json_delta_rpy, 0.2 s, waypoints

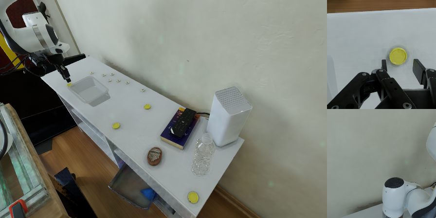R 363 411 49, 0 -1 -100, 0 100 -1, 45. Camera 191 -573 577, 50 51 -70, 70 -72 -3

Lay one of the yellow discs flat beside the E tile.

{"arm": {"position": {"x": -0.9, "y": 3.1, "z": -18.1}, "rotation": {"roll": 0.1, "pitch": 0.1, "yaw": 0.2}, "grip": 0.52}}
